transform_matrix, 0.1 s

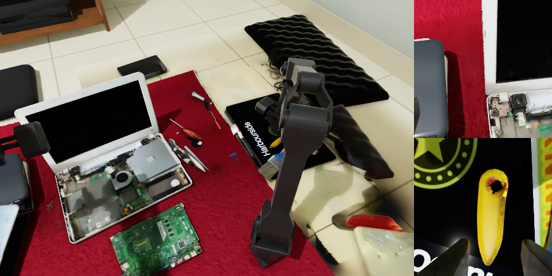R 272 -458 63, -1 1 -100, -97 -26 1, 27. L 354 219 284, 76 -2 -65, -4 -100 -1, 86. Camera -127 -5 707, 58 -28 -77, -44 -90 0
right matrix: 0.258 -0.966 -0.011 0.272 -0.966 -0.258 0.005 -0.458 -0.008 0.010 -1.000 0.063; gripper: 0.027
left matrix: 0.653 -0.038 0.756 0.354 -0.033 -0.999 -0.022 0.219 0.756 -0.010 -0.654 0.284; gripper: 0.086

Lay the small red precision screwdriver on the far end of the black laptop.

right matrix: 0.258 -0.966 -0.010 0.272 -0.966 -0.258 0.004 -0.458 -0.007 0.009 -1.000 0.063; gripper: 0.029
